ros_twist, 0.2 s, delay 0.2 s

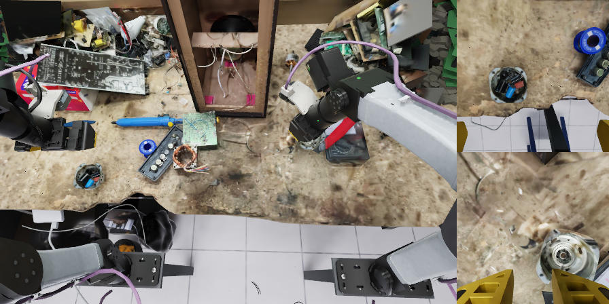R 338 -135 121, 23 27 -93, 70 -71 -3, 25. L 257 399 205, 21 -2 -98, 2 -100 2, 93. Camera 0 -6 726, 41 7 -91, 3 -100 -7

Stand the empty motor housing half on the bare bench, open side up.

right_twist: {linear: {x: -0.015, y: 0.004, z: -0.047}, angular: {x: -0.24, y: 0.06, z: -0.26}}
right_gripper: {position: 0.025}
left_twist: {linear: {x: 0.009, y: 0.002, z: -0.007}, angular: {x: 0.03, y: 0.02, z: 0.00}}
left_gripper: {position: 0.093}
